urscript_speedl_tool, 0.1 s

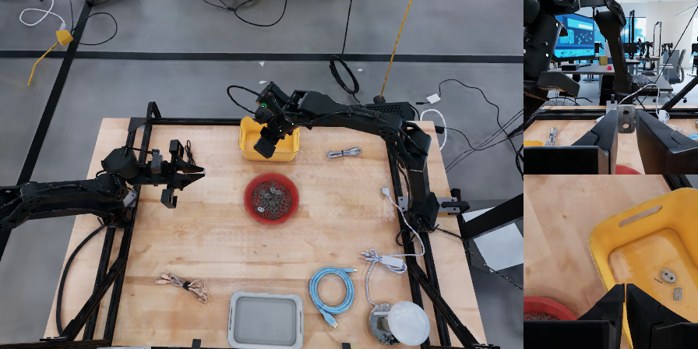R 5 856 529, -46 86 20, 42 1 91, 1. L -163 780 372, 99 -13 -2, -2 -1 -100, 8. Camera 1015, 0 91 43, 100 0 0

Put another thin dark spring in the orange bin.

speedl(in_tool([-0.074, 0.149, 0.154, -0.15, -0.46, 0.28]), a=5) # right
rq_move(255) # right
speedl(in_tool([0.000, 0.000, 0.000, 0.00, 0.00, 0.00]), a=5) # left
rq_move(255) # left
